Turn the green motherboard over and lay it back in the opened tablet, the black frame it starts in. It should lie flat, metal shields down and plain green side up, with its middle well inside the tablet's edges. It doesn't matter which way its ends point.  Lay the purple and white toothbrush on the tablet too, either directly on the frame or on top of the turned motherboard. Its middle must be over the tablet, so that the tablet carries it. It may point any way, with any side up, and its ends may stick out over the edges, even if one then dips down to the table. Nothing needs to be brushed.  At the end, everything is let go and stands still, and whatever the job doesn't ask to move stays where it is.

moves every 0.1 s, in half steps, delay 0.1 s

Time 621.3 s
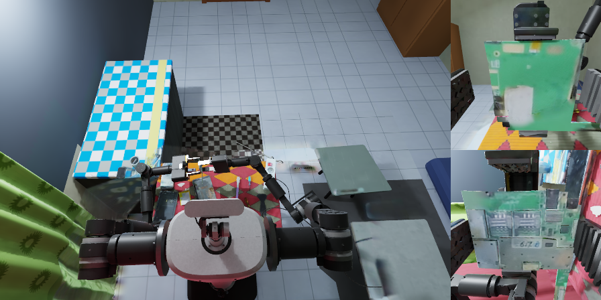C560 R466808401402517496517598501071e591813339 L466806402598481505505501400075e412819315

L503502498
L504500499e462506497
Le460506498
L499508496
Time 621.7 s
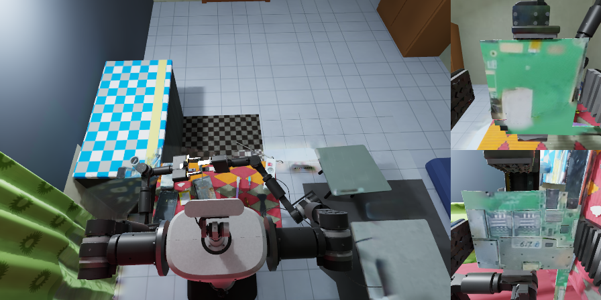C560 R466808401402517496517598501071e591813339 L467807402598482505505501400075e405821313

hold
hold
L500500500500500500460
L498500501500500500460
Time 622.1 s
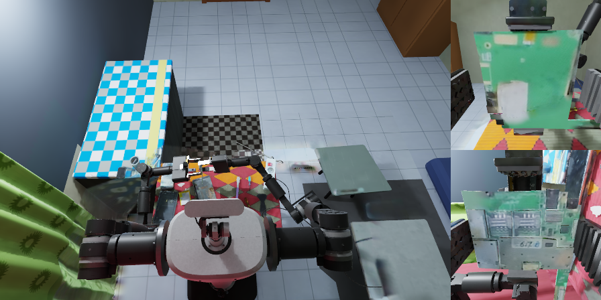C560 R466808401402517496517598501071e591813339 L467807401598482504504501400067e403821313

L500500500500502500460
L500500500500500500460
L500500500500500500460
L500500500500502500460
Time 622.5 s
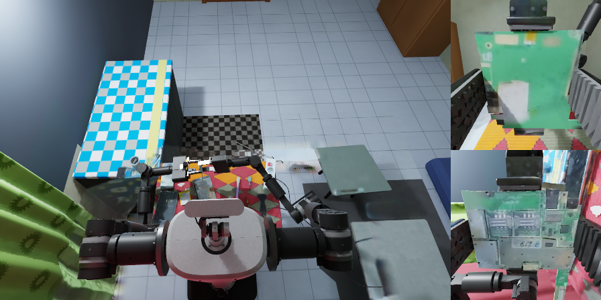C560 R466808401402517496517598501071e591813339 L467807401598482504504501400056e403821313

hold
hold
hold
hold
R500500500500500500514
